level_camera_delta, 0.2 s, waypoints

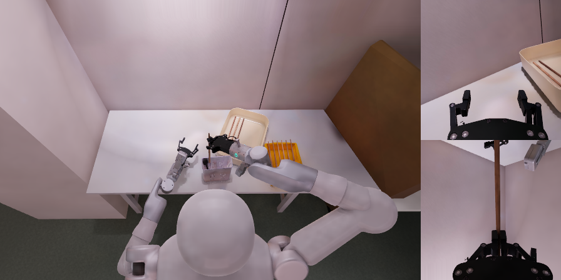R 2 811 522, -65 46 60, -68 -1 -73, 3. L -106 1068 666, 39 -8 92, 90 26 -36, 69. Camera 1206, 0 84 54, 100 0 0

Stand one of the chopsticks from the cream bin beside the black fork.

R495528503498500498497
